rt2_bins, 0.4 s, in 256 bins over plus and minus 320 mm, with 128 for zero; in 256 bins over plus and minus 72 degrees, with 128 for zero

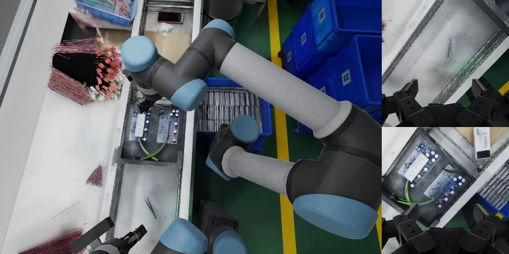R 332 -225 1011, 0 -1 -100, -67 -74 0, 85. L 327 217 1013, 1 0 -100, -68 -73 -1, 85. Camera 175 10 1648, 5 -26 -97, -98 -19 0

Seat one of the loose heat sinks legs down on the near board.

0 132 105 120 129 129 121 0 128 128 128 128 128 128 0
